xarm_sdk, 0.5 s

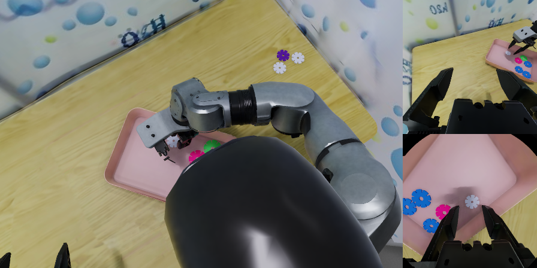R 271 5 33, -3 25 -97, 100 3 -2, 42. L 156 287 189, 78 -27 -57, -32 -95 1, 82. Camera 78 43 703, 25 -13 -96, -46 -89 0
right.set_servo_cartesian([270.7, 4.6, 32.9, -178.6, -14.7, 91.4])
right.set_gripper_position(435)
left.set_servo_cartesian([155.8, 286.8, 188.7, 178.6, -55.4, -17.4])
left.set_gripper_position(850)

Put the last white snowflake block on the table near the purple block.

right.set_servo_cartesian([273.0, 9.9, 37.1, -179.3, -15.2, 91.8])
right.set_gripper_position(436)
left.set_servo_cartesian([155.8, 286.9, 188.8, 178.7, -55.4, -17.5])
